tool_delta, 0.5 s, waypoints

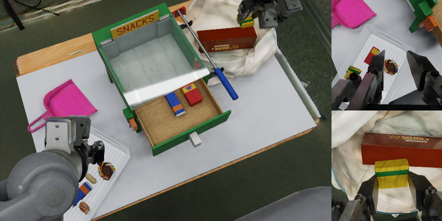R 231 832 633, -12 97 22, -94 -5 -33, 39. L -165 758 238, 3 87 50, 100 0 -5, 30. Camera 979, 0 92 39, 100 0 0

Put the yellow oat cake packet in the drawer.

R525556437500498497484 L500500500500500500501
